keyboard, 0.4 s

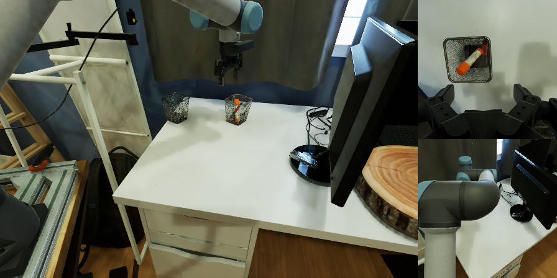R 84 288 861, 5 100 5, -69 7 -72, 84. Camera 480, 0 56 83, 100 -1 0

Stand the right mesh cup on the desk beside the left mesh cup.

> d11 f39 s17 q2 x61
